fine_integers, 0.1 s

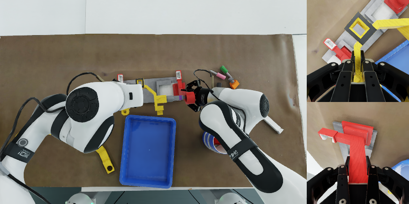R 585 -138 99, 25 53 -81, -94 -7 -33, 34. L 579 93 202, 25 -15 -96, -69 -72 -6, 11. Camera 459 2 858, 12 0 -99, -1 -100 0
58541,-13840,9933,-19286,16361,2103,3447,57859,9256,20179,28373,-11465,4483,1130

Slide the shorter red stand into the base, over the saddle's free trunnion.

58620,-13066,9803,-19198,16434,1878,91,57860,9246,20183,28366,-11491,4481,10
